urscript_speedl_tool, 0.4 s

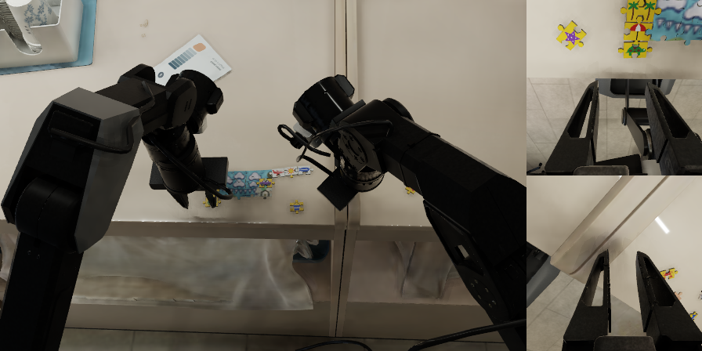R 67 812 388, 4 96 27, 73 -21 66, 18. L -163 822 370, 1 100 -10, 100 -1 -4, 33. Camera 862, -8 89 44, 100 8 0

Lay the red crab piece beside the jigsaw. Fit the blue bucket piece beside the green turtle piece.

speedl(in_tool([-0.046, 0.057, 0.005, -0.06, -0.16, 1.78]), a=5) # right
rq_move(207) # right
speedl(in_tool([0.000, 0.000, 0.000, 0.00, 0.00, 0.00]), a=5) # left
rq_move(161) # left
